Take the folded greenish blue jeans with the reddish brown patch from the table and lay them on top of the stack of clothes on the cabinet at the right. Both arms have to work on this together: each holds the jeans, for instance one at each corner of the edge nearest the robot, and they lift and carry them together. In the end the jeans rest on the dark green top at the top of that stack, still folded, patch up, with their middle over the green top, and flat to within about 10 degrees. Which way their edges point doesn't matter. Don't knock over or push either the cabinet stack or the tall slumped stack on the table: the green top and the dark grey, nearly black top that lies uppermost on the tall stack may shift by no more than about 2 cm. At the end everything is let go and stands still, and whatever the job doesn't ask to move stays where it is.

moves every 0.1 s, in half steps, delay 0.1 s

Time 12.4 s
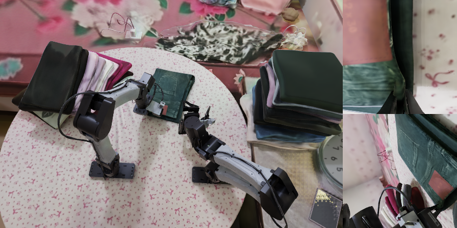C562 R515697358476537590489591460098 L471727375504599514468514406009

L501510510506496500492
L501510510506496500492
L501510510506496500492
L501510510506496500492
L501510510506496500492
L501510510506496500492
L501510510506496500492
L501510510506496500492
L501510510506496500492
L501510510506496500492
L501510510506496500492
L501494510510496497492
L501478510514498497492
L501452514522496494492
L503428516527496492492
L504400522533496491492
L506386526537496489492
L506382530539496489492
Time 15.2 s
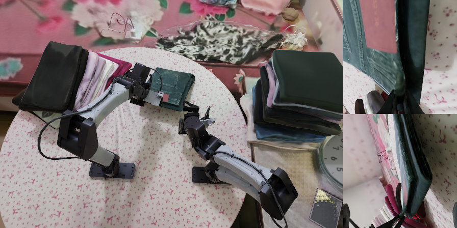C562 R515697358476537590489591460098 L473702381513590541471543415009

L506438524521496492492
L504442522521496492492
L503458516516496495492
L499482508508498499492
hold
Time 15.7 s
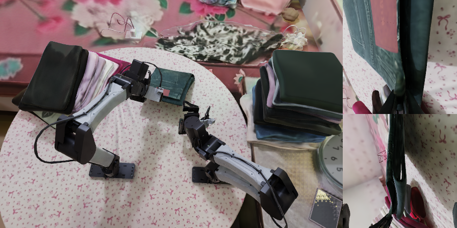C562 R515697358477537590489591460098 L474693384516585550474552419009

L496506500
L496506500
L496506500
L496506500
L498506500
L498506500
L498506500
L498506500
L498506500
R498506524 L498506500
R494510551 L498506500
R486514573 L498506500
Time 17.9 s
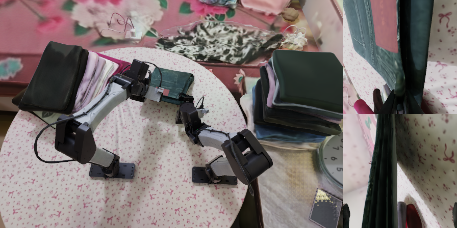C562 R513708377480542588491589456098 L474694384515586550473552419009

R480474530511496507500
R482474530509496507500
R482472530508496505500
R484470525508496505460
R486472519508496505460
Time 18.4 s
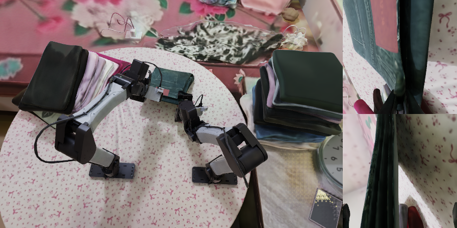C562 R511708380479541589491589456080 L474694384515586550473552419009

R489474515508496505460
R489476513508496505460
R489478513506496503460
R489490507502496502469 L504496502
R490494505500496500475 L504496502
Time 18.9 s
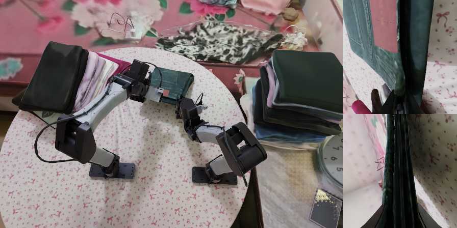C562 R511706381479538590489591459026 L474694383514586549472551418009

R492494505500498502475 L504496502
R494494502500498502475 L502496502
R494494502 L504496502
R496496502 L504496500
R496496502 L504496500
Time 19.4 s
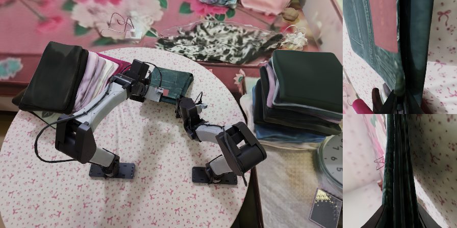C562 R511706382478538590490591459026 L473694384513586549473551419009

R498496500 L504498500
R498496500 L504498500
R498496500 L504498500
R498496500 L504498500
R498496500 L504498500
R498496500 L504498500
hold
L504498500
hold
L504498500
R498466498508500499490 L502476496508502495492
R498434498514500497490 L501454492515502493492
R498396496522500494490 L501428488523504490492
R500372494527500492490 L501414486527506490492
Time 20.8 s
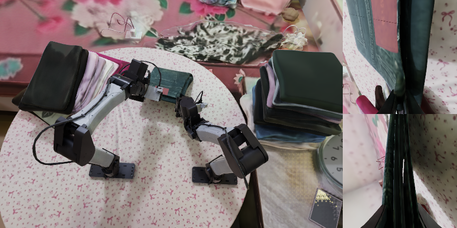C562 R511700382478536591488591461026 L473689383516582555476557421009

R500358496533500487490 L503408486530510494492
R500344498541498483490 L503400486532512493492
R512332501547502482490 L513388491536514493492
R524320502553506484490 L528376498538518493492
R544310502557510485490 L548364504542524493492
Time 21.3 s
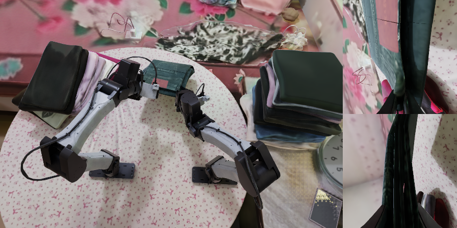C562 R511683380479528594494595470026 L472674381521571567480570431009

R558304503559514483490 L563358509543528490492
R572302500559516481490 L579356512545534488492
R582300497559518481490 L589354513547536488492
R598304492556520479490 L605358511545540488492
R607312487554524477490 L617366512545542488492
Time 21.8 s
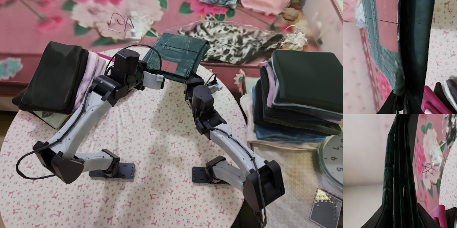C562 R523653381488504599501600497026 L484648383536549579483587454009

R617322478550526476490 L627376510543544486492
R620328470550528476490 L633380505543544484492
R627336459548530476490 L642386496543546484492
R630340449546532474490 L648386490545546482492
R631354439542532476490 L653400481545546480492
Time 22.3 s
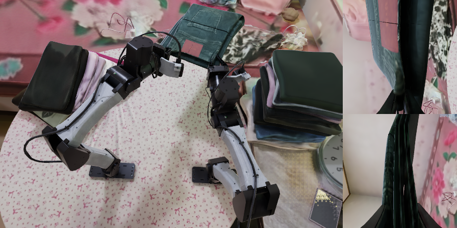C562 R543634380501489599511599511026 L505631386553529579487596474009

R631368431540532477490 L654410475544546478492
R630394421534534479490 L656432467542546476492
R628414417529534482490 L655448461542544476492
R623424410527534484490 L655454453540542475492
R619426406525532484490 L650456447540540473492
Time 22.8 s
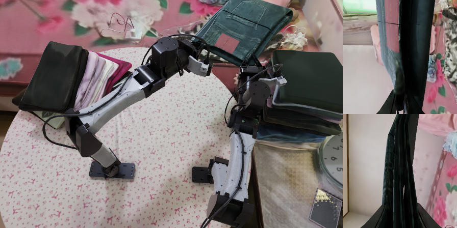C562 R574625370522482596519597514026 L537624384573505568500600493009

R612428402525532484490 L646456442538538473492
R606426399525530482490 L641456436536536471492
R598422398526530478490 L633454433532532475492
R590420398526528474490 L625454431526530480492
R576414403525526468490 L613454434523526486492
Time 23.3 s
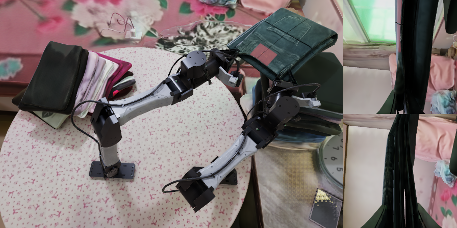C562 R597626355539485591515598510026 L563625375584488553512599503009

R569416408523524464490 L605460437517524491492
R557418415519522462490 L593466440515520493492
R550422420515522461490 L586472443512518495492
R536428431511520461490 L572478450510516497492
R529434439509520463490 L562482455510514497492
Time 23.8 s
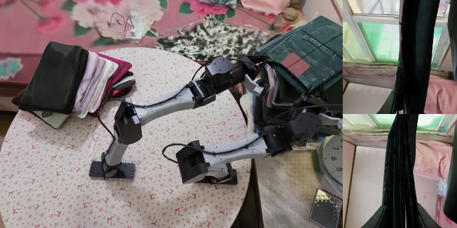C562 R615624340550481584516598513026 L584622364589482541517598506009

R514446455507516465490 L541492466508510499492
R501458466505514465490 L526500476506508501492
R490480477504512470490 L515518485504506506492
R488504481500512478490 L513534489503506510492
R489528485495512486490 L511550493503504512492
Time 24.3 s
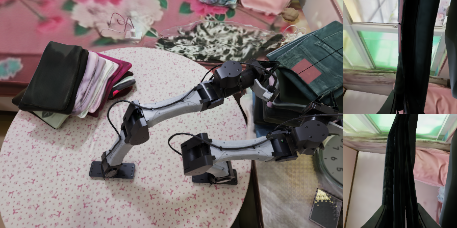C562 R620626334553479582517598514026 L590624360591483537516599505009

R487540485491510493490 L509556493501504514492
R485544487488508495490 L508554495501502514492
R481542490486508497490 L506550496501502514492
R481536492484506497490 L504542498501500512492
R481534494482504497490 L502538498501500512492
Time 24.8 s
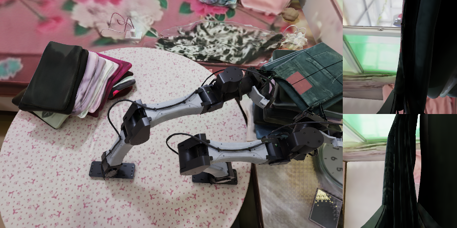C562 R620642333558494581499600508026 L592637360593494536506600501009

R485526493484504495490 L502528498503500510492
R490528495486504499490 L502526498503500510492
R507520485490512499490 L508516481504506506492
R520516478492520499490 L513510465504510506492
R522514478494520500490 L513508465504510504492
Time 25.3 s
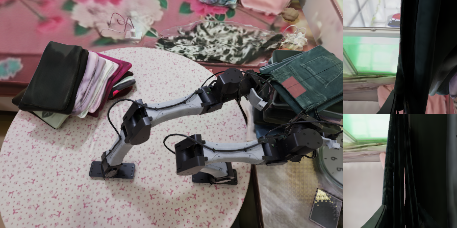C562 R619645332558498581500600503026 L592640360593497535503600500009

R519514482494518500490 L513506467502510504492
R519514482494518500490 L511506467502510504492
R517514483494518500490 L511506467502510502492
R518514480494518500490 L511504467502510502492
R516512481496516500490 L511504467502508502492
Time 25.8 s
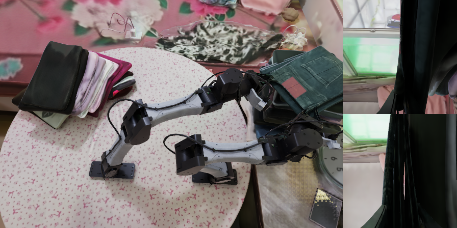C562 R619645332560498580501600501026 L592641359594498535502600501009

R517514485496514502490 L512504471502508502492
R513512489496510502490 L510504475502508502492
R507512493498506502490 L508502479500506500492
R504512498 L507502483
R502510500 L505502488
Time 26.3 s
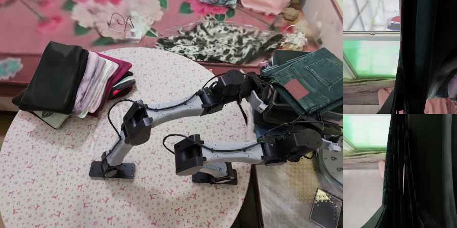C562 R621645330565499576501600501026 L593641358594498533501600502009

R500510502 L503502490
R500510502 L503502490
R498508502 L503502490
R498508502 L503500492
R498508502 L503500492
R498508502 L503500492
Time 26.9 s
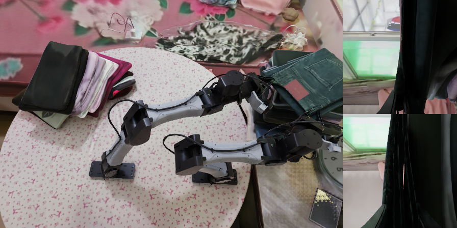C562 R621645329565499576501600500026 L593641357594498533501600502009

R498506502 L503500492
R498506504 L501500492
R496504504 L501498494
R496502502 L501498494
L501498494
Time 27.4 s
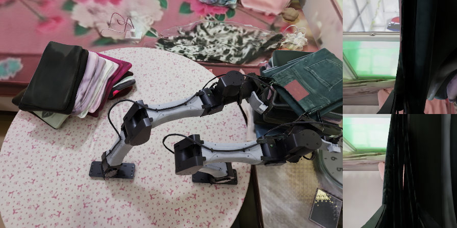C562 R621645329566499576502600500026 L593642357594498533501600502009

L501498494
R500504502 L501498494
L501498494
L502498496
L502498496
L502498496
L502498496
L502498496
R498502502498500502540 L502498496500502500518
R498502502498500502540 L502498496500502500518
R498498502500498500536 L500500500500500502514
R498480498503500494507 L483510558500478506500
R500474498503500492500 L471514609501462508500
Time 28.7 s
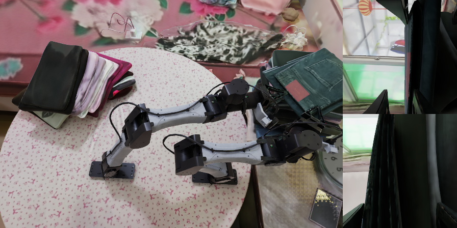C562 R621649330565504576497600498070 L598639340599495513505600500026

R500474498503502492500 L471514613501460508500
R502476498503502494500 L479514582501466508500
R502478496503502494500 L490512545502474506500
R491486485504506496500 L481498518502480504508
R480494472502508496500 L470484504500484504508
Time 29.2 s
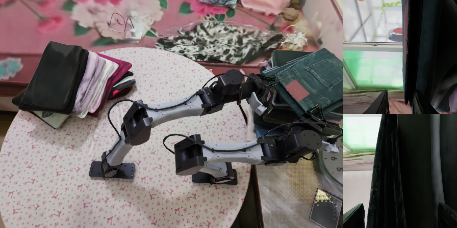C562 R621648330565501576499600499070 L594640354597498525502600502029

R458498455500516498500 L449464494500488502516
R445510444500522502500 L435454487500490502512
R433522443501528508500 L427468486498492502520
R431532443501532512500 L429486486498492504514
R438536453503530516500 L441516491497492506516
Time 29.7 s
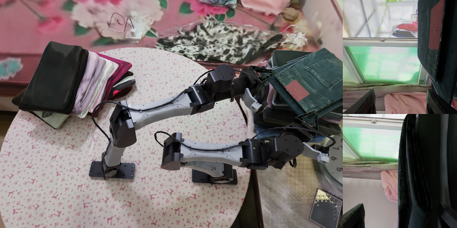C562 R609642319576493564510599498070 L580627349596494527505600503057

R451542460504528520500 L454534498497492508509
R474546476506518522500 L478544506497492508505
R491542489506510522500 L495540510497492506500
R502536496505504518500 L503534514498492504500
R504528498503502514500 L503532516498492504500
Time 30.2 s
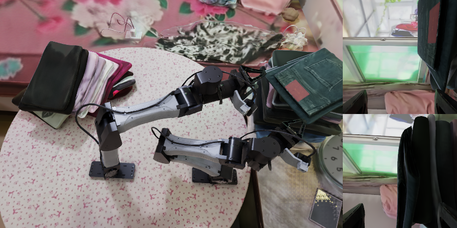C562 R602644314584496555506600498070 L574627347596496527503600503066

R502522498503502510500 L503530516498492504500
R502520498503502510500 L503528514498492504500
R502518498501502508500 L503524512498494502500
R502512498 L503516510
R502508498 L504508506
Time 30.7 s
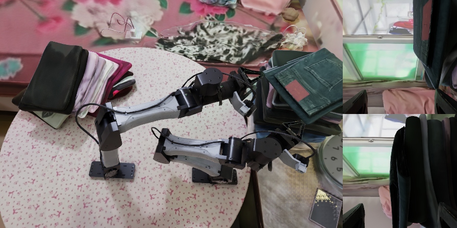C562 R602647314584500554501600500070 L574630348595498530501600502066

L504504504
L504504502
L504506502
L504508502
L504508500
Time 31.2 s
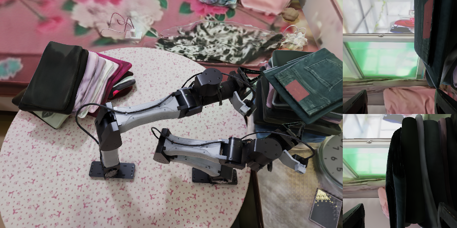C562 R603648314584500554500600500070 L574630349595497531503600503066

L504508500
L504508500
L504508502
L504508500
L504506500
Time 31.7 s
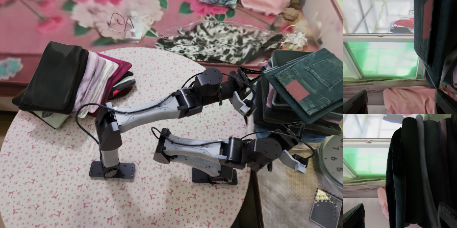C562 R603648314584500554500600499070 L574630349595497531502600502066

hold
hold
hold
hold
hold
